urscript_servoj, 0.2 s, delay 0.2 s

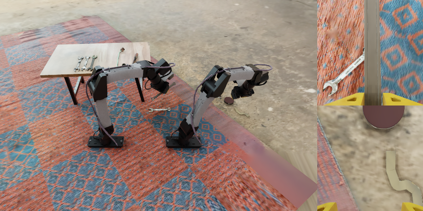R joints -63 114 103 -70 -22 -74, 241 -562 151, 40 5 -91, 21 -98 4, 44. L joints -60 91 84 -52 -11 -18, 224 -109 215, 42 -34 -84, -64 -77 -1, 11. Camera -741 -84 990, 73 0 -68, 0 -100 0
servoj([-1.1045, 1.9980, 1.7948, -1.2254, -0.3807, -1.2987]) # right
rq_move(136) # right
servoj([-1.0531, 1.5871, 1.4588, -0.9094, -0.1973, -0.3071]) # left
rq_move(225) # left

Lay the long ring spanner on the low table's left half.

servoj([-1.0914, 1.9869, 1.7384, -1.2293, -0.3766, -1.3034]) # right
rq_move(132) # right
servoj([-0.8844, 1.3472, 1.7333, -1.2915, -0.1766, -0.2943]) # left
rq_move(255) # left
